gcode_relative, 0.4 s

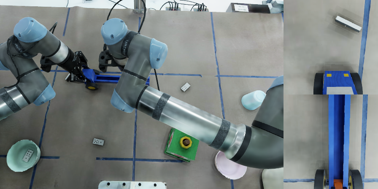R 544 14 72, 0 -15 -99, 100 -2 0, 14. L 550 213 72, -2 -34 -94, 100 -1 -2, 47. Camera 195 -22 807, 35 0 -94, 2 -100 1

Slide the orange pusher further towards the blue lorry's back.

T1 G91 G1 X0.3 Y-11.3 Z-0.6 A0.0 B0.0 C0.0 S0.0
T2 G91 G1 X0.0 Y0.0 Z0.0 A0.0 B0.0 C0.0 S6.3
